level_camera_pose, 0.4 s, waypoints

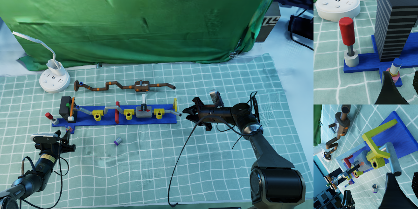R 134 784 336, -68 67 30, 45 70 -55, 26. L -361 840 271, 5 49 87, 100 0 -6, 32. Camera 902, 1 90 43, 100 -2 0
R533696334432567530545570445026 L410710318505549587600500494032

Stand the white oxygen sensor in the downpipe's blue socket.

R533696334432567530545570445027 L410714325506549587600500493031
